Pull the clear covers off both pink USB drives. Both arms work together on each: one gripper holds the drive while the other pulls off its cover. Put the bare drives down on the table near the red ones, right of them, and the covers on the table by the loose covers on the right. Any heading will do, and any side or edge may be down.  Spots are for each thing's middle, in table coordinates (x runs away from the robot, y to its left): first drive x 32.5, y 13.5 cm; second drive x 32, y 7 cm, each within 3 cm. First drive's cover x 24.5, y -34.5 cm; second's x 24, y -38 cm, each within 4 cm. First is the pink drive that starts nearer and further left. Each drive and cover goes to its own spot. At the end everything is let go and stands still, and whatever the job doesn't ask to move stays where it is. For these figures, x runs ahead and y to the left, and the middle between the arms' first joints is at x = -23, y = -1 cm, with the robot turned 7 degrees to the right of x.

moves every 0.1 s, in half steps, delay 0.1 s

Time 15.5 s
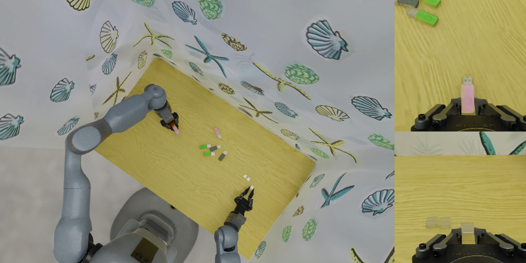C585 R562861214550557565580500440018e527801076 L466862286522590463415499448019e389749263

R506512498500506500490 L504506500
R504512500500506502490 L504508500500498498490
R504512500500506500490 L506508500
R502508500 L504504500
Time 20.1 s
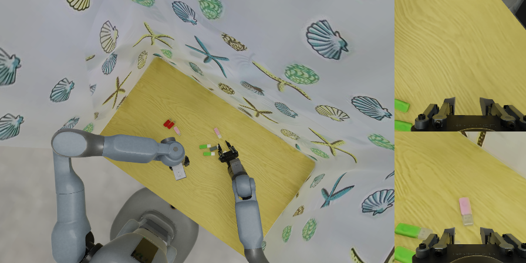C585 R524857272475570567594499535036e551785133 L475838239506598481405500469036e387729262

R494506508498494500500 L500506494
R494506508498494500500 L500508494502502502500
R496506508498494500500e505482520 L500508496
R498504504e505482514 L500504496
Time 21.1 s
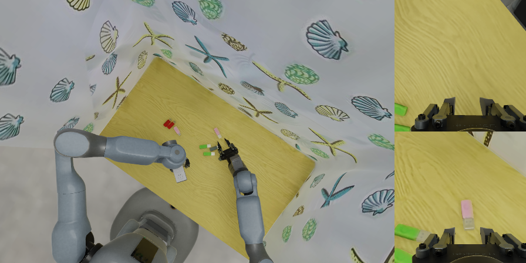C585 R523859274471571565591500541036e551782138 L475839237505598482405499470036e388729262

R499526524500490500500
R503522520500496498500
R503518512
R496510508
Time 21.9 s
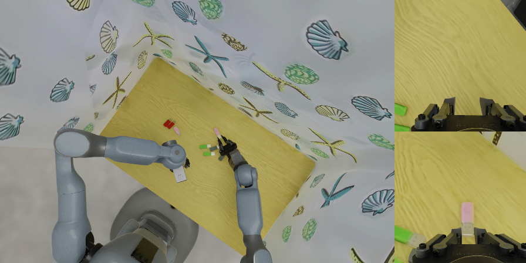C585 R521864279467571563588500547018e549783145 L475839237505598482405499470036e389729262

R500502500500500500483
R500500500500500500483
R500488500
R500476500
R487466479502502500490
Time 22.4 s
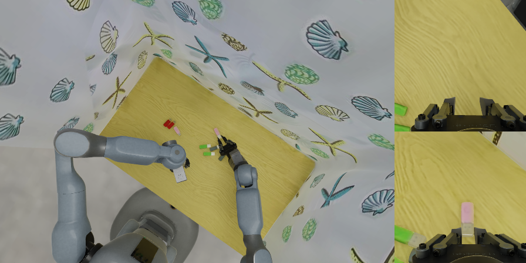C585 R521863279467571562588500547018e549782144 L475839237505598482405499470036e389729262

R474460459506504502490
R457470444506504504490
R451478441504502504490
R449480441504502504490e515494441
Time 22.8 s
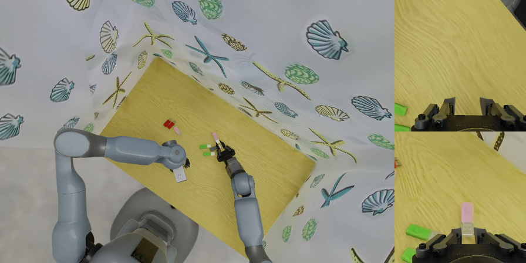C585 R517857271470569566590499543018e552782134 L475839237505598482405499470036e389729262

R453480443504504502490
R448486439504502502490
R446486439504502504490
R451486441504502504490
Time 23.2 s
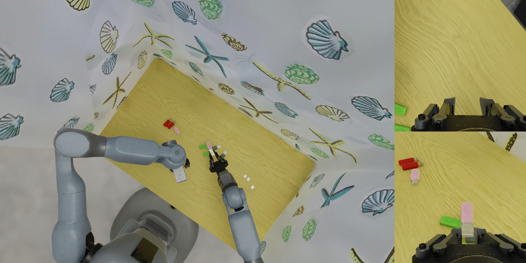C585 R508854257471567569592499539018e554781121 L475839237505598482405499470036e389729262

R451484443506502504490
R451486443506502504490
R449486443504504504490
R449486445504504504490
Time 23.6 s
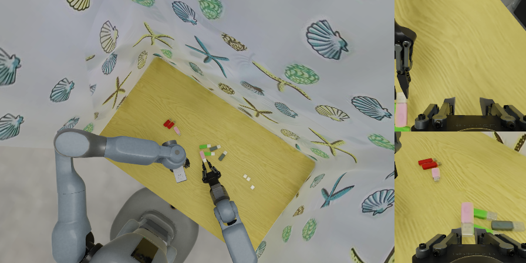C585 R500853247472564572593499537018e554781111 L475839237505598482405499470036e389729262

R447484445504502504490
R447486445504502502490
R443488447504504502490
R445490451504502504490
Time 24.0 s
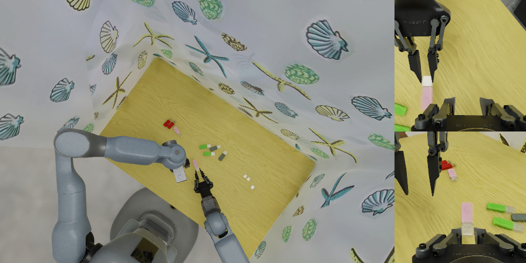C585 R491850236475562575594498534018e553781103 L475839237505598482405499470036e389729262

R462492466
R471492480502502502490
R469490488
R463490486502502502490
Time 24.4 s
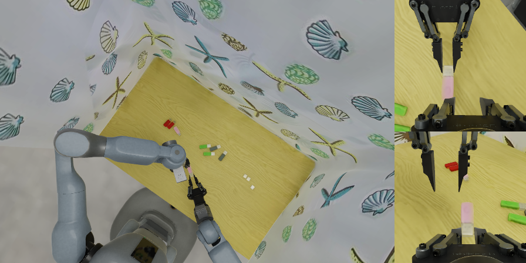C585 R484849230475560576595499532018e552782099 L475839237505598482405499470036e389729262

R471492490
R475494491502502502490
R484496495
R486496501
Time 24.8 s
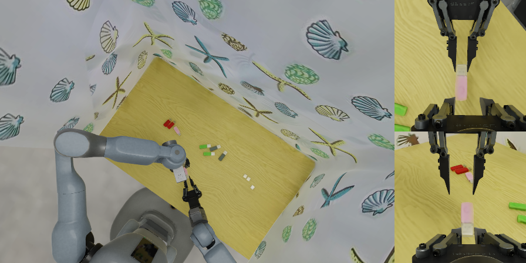C585 R479847228476559577595499530018e551784099 L475839237505598482405499470036e389729262

R490496509
R491496511502500502490
R493494510
R497496510
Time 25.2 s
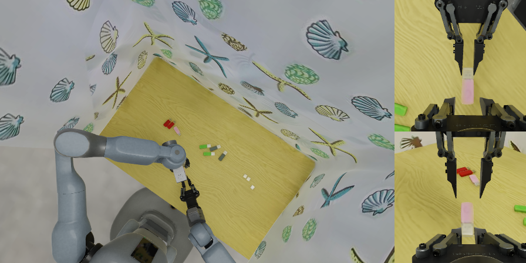C585 R477847229475558578595499530018e551785100 L475839237505598482405499470036e389729262

R498498506
R502500504
R504500502
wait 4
L500514496500504500500
L498526494
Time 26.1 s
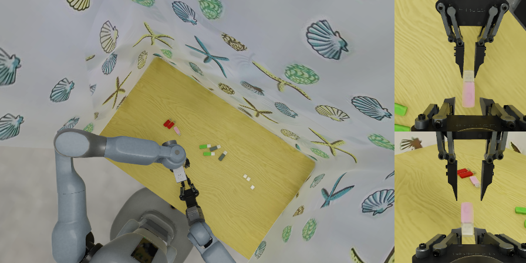C585 R476846230475558578595500530018e550786101 L475840237505598483404500471036e389730262

L496530492
L498526494500502502500
L500518496
L500512498
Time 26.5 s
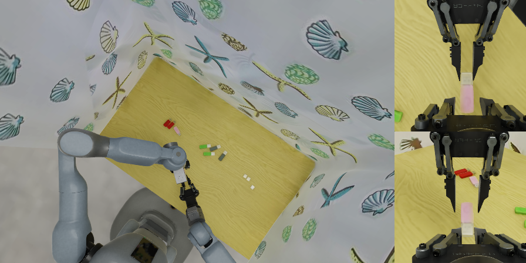C585 R476846230476558578595499530018e550786101 L474845235504598483404499473036e391732263

L500506500500500500464
L500504500500500500464
L500502502500500500475
L500502500500500500481
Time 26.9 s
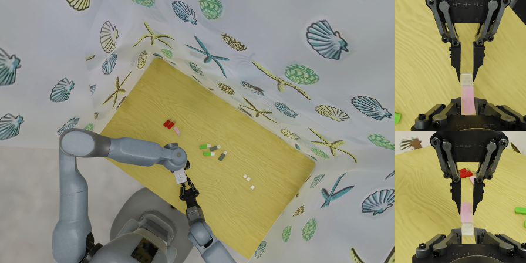C585 R476846230475558578595500530018e550786101 L475846235504598483404499473019e391732263

L500502500500500500481
L500500500500500500481
hold
R500500498
R502500492 L498500502
R503502486 L498500504
R507506476 L497500510
R508508467 L493498516
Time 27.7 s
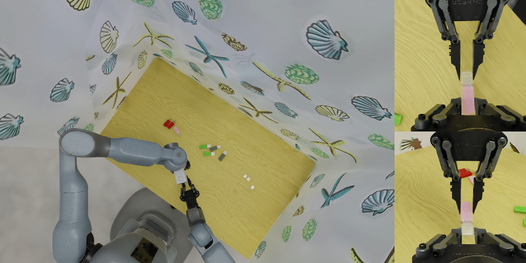C585 R477846228475557579595500530018e551784098 L475846235504598482403499474019e391732263

R532512460496510500490 L492500531500496500490
R553516453494520500490 L489502545500492500490
R562508464496520500490 L496498538496494498490
R559502475496518502490 L502500532496496498490
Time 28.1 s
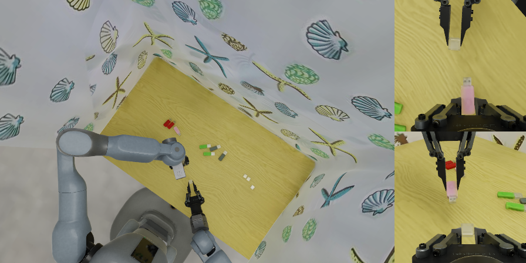C585 R487848221484559579598500520018e551779091 L474846241505598481404499472019e388733263

R567502482496518500490 L502502536498494498490
R537502488498510500490 L501500522e490514501
R539502490498510500490 L501502524498496500490e492518502
R555504487496516502490 L504504530496496498490
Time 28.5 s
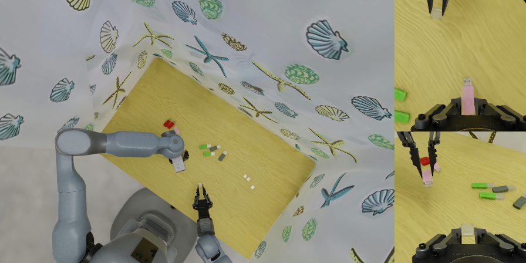C585 R497849218491560579599501511018e552774087 L474846246506598480405499469019e387734263

R573502486496518500490 L504504540496494498490
R543502489498510500490 L501500526
R546504491498512498490e495494482 L503502524
R557506489496516500490e493494480 L506506530496498498490
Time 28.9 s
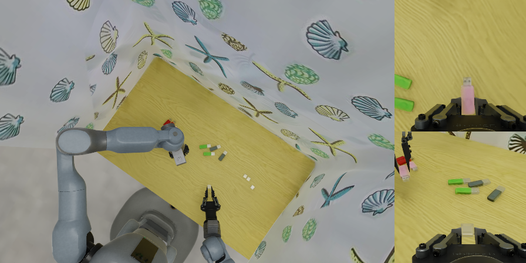C585 R508848216499561579600501500018e552770083 L474847252507597478406499467019e387737263

R571508486496518500490 L506508538496496498490
R546506491498512500490 L505504526
R546506491496512500490 L507502522498496498490
R560508491496516500490 L507506526
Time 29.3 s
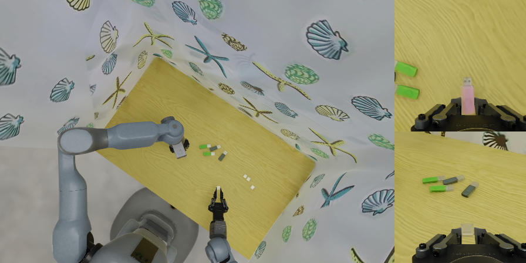C585 R519849214507563577599502490018e551768080 L475849257508597476406499465019e387738263

R576506490496518498490 L506510536496496498490
R546504493498510500490 L505506522e502518500
R548504495498512500490 L505506524498496500490e500518500
R560508493496516500490 L506508528498496498490
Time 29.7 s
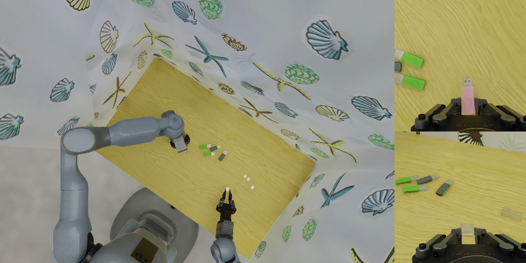C585 R531850213515565575598502479018e551766079 L476851262509596474407499464019e388741263

R576508492496518498490 L506512538498494498490
R548506493498512500490 L505506524
R548506493498512500490 L507508522
R560510493498516500490 L509512525496498498490
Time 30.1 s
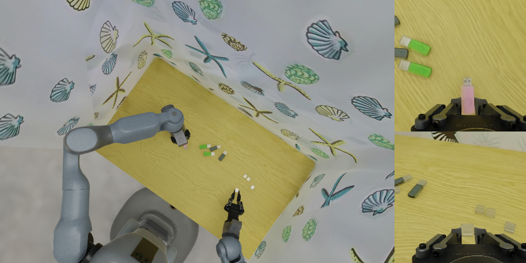C585 R542852211522567571595502469018e551765078 L477853268511596474408499461019e390744264

R576512492496518500490e494510494 L508516532496496498490
R546508495498510500490e494512494 L503510524
R544512495498512500490 L505510520498496498490
R554522493496516502490 L507516520
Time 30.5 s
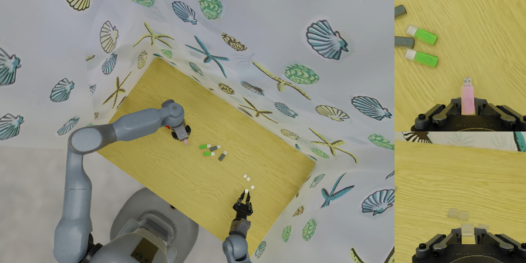C585 R554853210529567568591501459018e551766078 L478856273512595472409499459019e392746263

R564518492496516500490 L505520524496496498490
R546512495498512500490 L505514518
R534516496498512500490 L503514516498496500490
R528520498498512500490 L505512510
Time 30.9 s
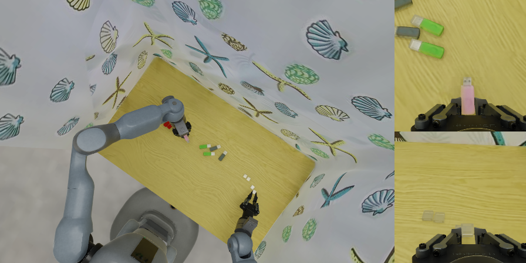C585 R565856209536569563587501450018e551768079 L479860277513595470410499457019e395749263

R524518499498510500490 L504512506498498498490
R520514499498508500490 L502508504
R516512499498508500490 L502506504
R512510499498506500490 L504504504498498498490
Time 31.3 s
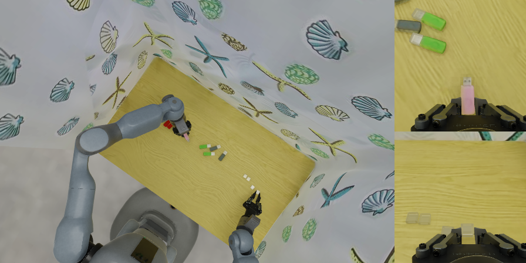C585 R570860208540570559583500444018e550771081 L479862278514594470410499456019e396751263

R508506500 L504504502
R506508500500504500490 L504504502
R504512500498506502490 L504502500
R500514500 L504502500
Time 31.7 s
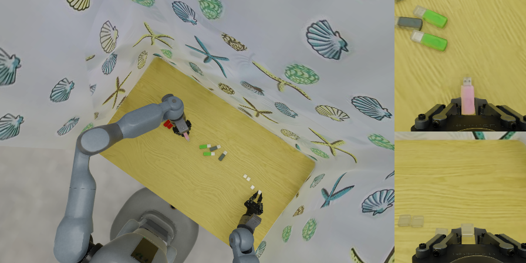C585 R572861208542570557581500441018e550772082 L479863278514594469410499456019e397752263

R502512500498504500490 L504504500498498498490
R502508500e494516500 L504502500
R496504502
R498504498
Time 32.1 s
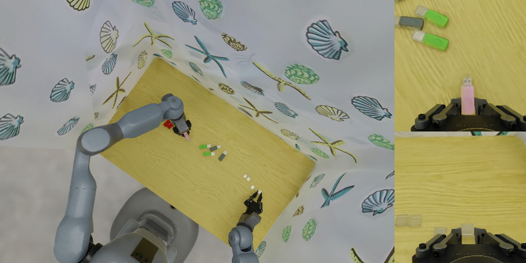C585 R572862208543571556579499439018e550775083 L479864279515594468411499455019e397753263

R498504498
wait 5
R498500500500500500514 L500500500500500500514
R498500500500500500514 L500500500500500500512
R500500500500500500511 L500500500500500500510
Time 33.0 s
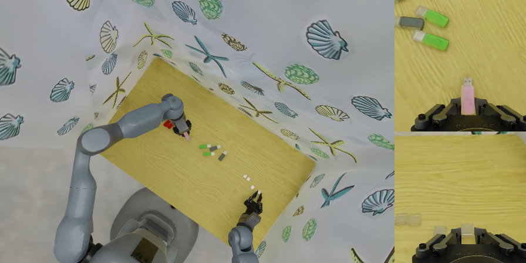C585 R572863208543571555579499439023e550775082 L479864278515594468411499455024e397753263

hold
hold
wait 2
R496486496 L500484500
R494474492 L500470500
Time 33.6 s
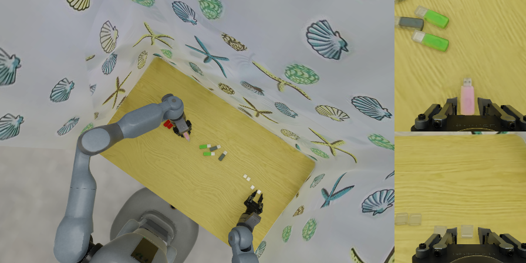C585 R572862208543571555579499439030e550774081 L479864278515594468411499455030e396752263

R478470473 L481458513
R461474454 L461456524
R455480451 L456458529
R464486466 L471470518
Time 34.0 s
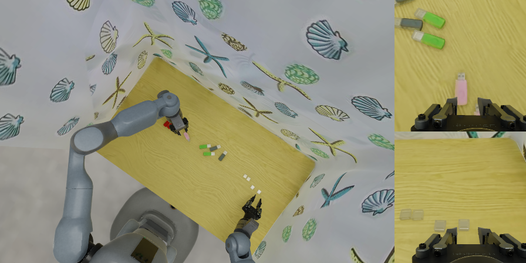C585 R567856200544571555579499439030e550766077 L473855282515594468411499455030e391748263

R466458466 L473444516
R464428458 L467412518
R475446475 L481434517
R486482497 L496478504
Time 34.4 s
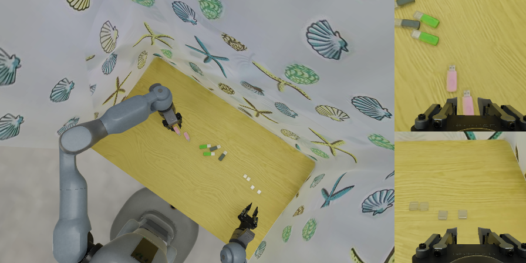C585 R562848194544571555579499439030e550757072 L469844285515594468411499455030e385743263

R494500500 L498502494
hold
hold
L496502498
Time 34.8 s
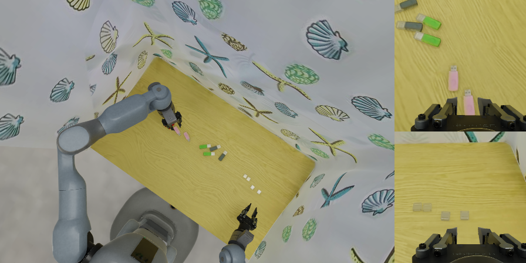C585 R561847194544571555579499439030e550756072 L469843285516594469411500455030e384742263

hold
hold
hold
hold
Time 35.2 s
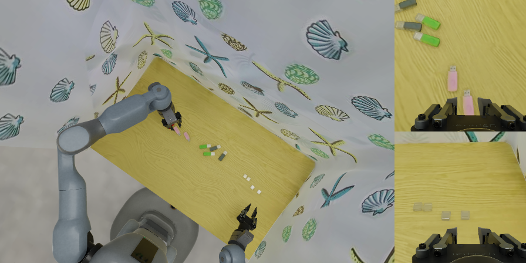C585 R561847194543571555579499439030e550756072 L468843285515594468411499455030e384742263

hold
hold
hold
hold
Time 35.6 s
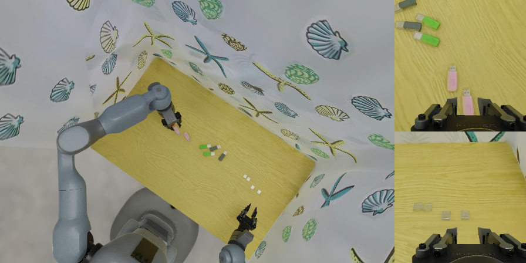C585 R561847194543571555579499439030e550756072 L468843285515594468411499455030e384742263

hold
hold
hold
hold
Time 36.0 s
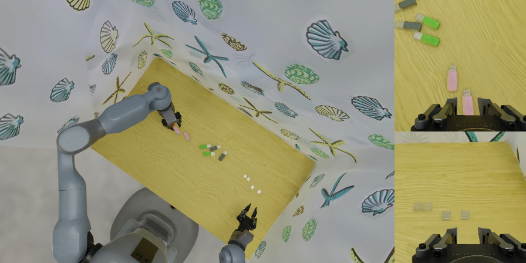C585 R561847194543571555579499439030e550756072 L468843285515594468411499455030e384742263

done
